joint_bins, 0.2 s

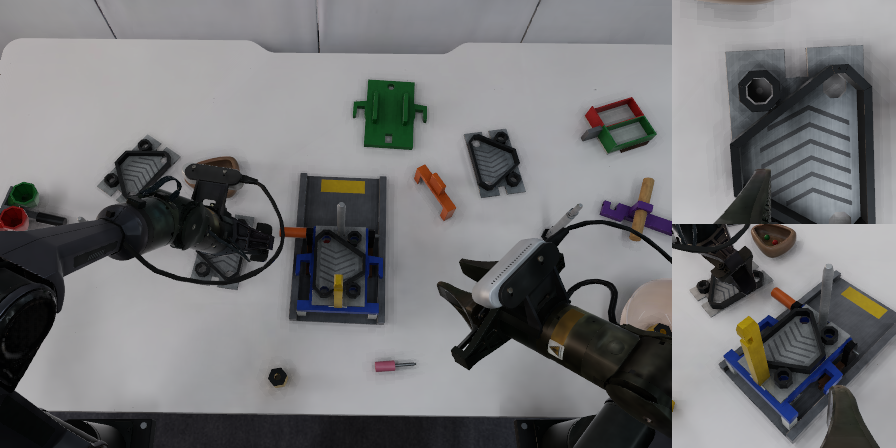R joints 45 40 -23 -7 22 8, 179 -144 252, 57 58 -58, 68 -73 -6, 33. L joints -25 104 -46 -4 19 -11, 303 158 66, 25 -14 -96, -20 -98 9, 99. Camera -1 1 858, 38 0 -92, -1 -100 0

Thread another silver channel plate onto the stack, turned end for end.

128 128 128 128 128 128 84 130 129 124 136 136 121 253
